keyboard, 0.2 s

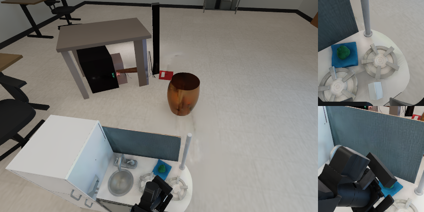R 2 898 199, 44 72 54, 76 2 -65, 68. Camera 1031, 0 73 69, 100 0 0

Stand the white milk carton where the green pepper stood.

> d12 f24 w4 i2 q3 l2
